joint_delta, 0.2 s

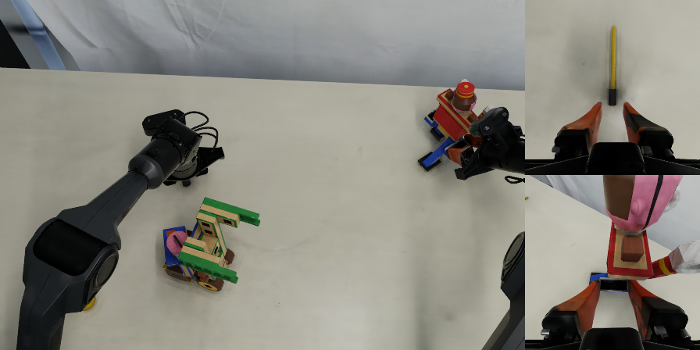R joints -36 142 -109 51 57 -96, 537 -423 73, 54 45 -71, 64 -77 0, 49. L joints -27 130 -100 11 56 -50, 462 140 55, 24 10 -97, 36 -93 -1, 36. Camera -17 -42 989, 46 2 -89, 4 -100 0

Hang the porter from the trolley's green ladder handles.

R500497503507494495457 L500500500500500500499
